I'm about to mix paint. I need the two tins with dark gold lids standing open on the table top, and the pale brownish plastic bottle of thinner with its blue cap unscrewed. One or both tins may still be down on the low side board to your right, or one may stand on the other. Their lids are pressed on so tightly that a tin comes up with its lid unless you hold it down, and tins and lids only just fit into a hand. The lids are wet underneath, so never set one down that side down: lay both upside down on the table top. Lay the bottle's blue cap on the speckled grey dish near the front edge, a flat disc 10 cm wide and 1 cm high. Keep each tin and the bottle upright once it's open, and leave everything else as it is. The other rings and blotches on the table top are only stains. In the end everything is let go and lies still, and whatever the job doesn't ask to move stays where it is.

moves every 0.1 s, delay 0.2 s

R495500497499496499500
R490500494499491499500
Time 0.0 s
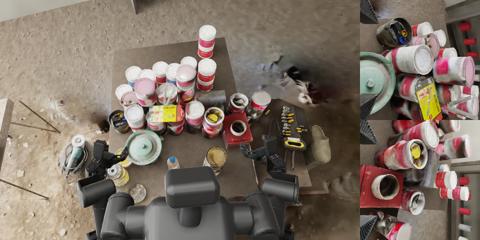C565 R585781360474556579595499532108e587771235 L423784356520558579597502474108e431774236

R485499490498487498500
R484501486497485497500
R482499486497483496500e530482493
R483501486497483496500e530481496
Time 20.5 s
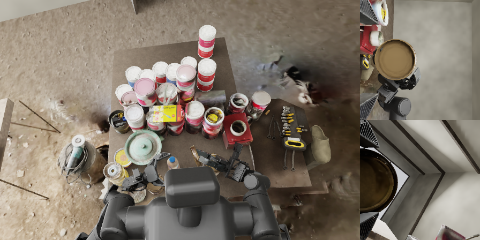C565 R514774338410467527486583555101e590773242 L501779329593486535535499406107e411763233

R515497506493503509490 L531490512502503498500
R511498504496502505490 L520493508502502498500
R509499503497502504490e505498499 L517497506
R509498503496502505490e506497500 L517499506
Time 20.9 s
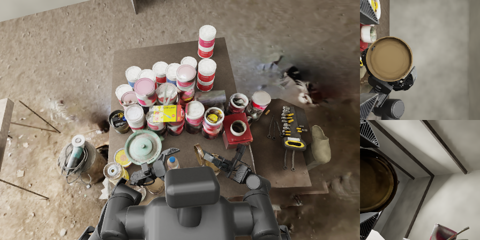C565 R518772340414460532479584549101e590772242 L510776332593484532532500405107e415768238

R507501502496501504490 L516497506
R505500502497501503490 L513497505
R505499502498501503490 L510498504e510506503
R504500501498501503490 L508498503e510505502
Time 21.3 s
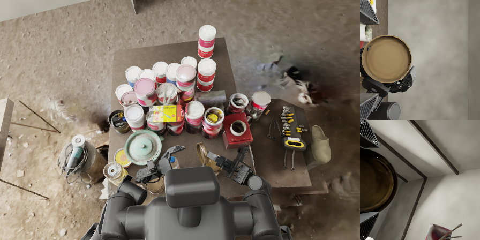C565 R522771341418456536474585546101e592772241 L517775335593483531532500405107e419771241

R503500501 L506498503501501500500
R503500501499500502490e506498501 L505499503
R503499501e507497501 L505500503
R502500500498500501490 L506501502
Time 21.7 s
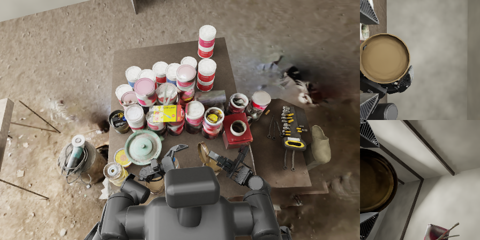C565 R524771342420454538472585544101e592772241 L520774336594483530531501405107e422773242

R502500501 L506500502
L504501501
hold
hold
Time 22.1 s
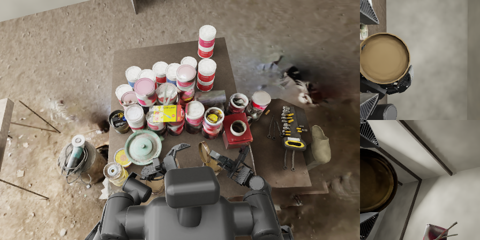C565 R524771342420454539471586543101e593771241 L522774336594483530531500405107e423773243

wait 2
L507498504
L513496506
L510495504
L509496503
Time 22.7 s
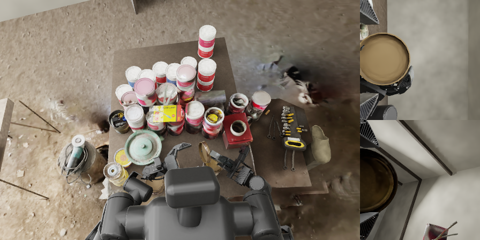C565 R524771342420454539471586543101e593771241 L524774337594483530531500405107e424774244

L510497503
L510497503
L505498502
L504499501
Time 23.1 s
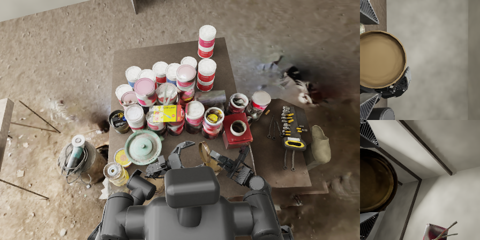C565 R524771342420454539471586543101e593771241 L528773339594483530531500405107e426775246

L505500502
L506499502
L506500502
L506500501
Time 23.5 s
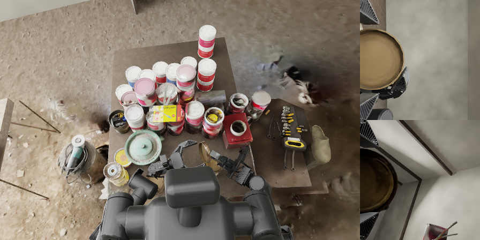C565 R524771342420454539471586543101e593771241 L530772340594483530531501405107e428776247

L505500501
L502500501
hold
hold
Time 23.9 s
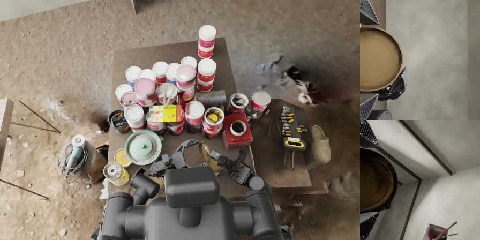C565 R524771342420454539471586543101e593771241 L532772340594483530531501405107e429776247

hold
L500501500500500500478
L500500500500500500477
L500500500500500500481
L500499501500500500487
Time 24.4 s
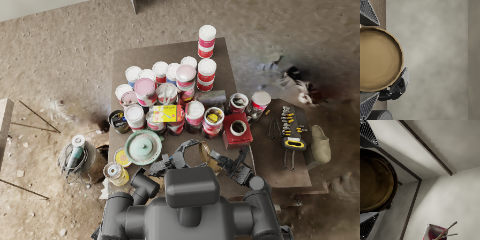C565 R524771342420454539471586543101e593771241 L532772340594483530531500405101e429776247

L500499501500500500487
L500499500500500500487
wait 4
R499500499500500501514
R499500499500500501507
R499501499500500500506
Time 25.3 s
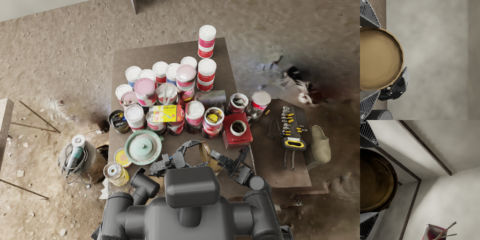C565 R525770343421453539471585543102e593771241 L532772340594483530530501405098e429777248

hold
hold
hold
hold
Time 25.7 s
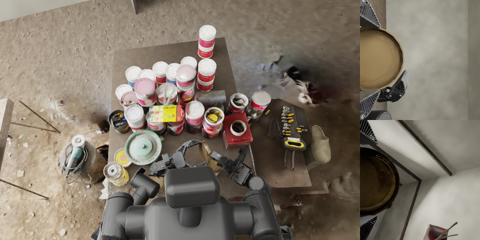C565 R524771342421453539471585543108e594771241 L532772340594483530531500405098e429776247

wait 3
R511506495
R522513489
R526522488502499492500 L488505496
R525525488505499485500 L477508492499500502490
R517514494504500490500 L483508495499499503490
R507509496503499490500 L486512490499501508490
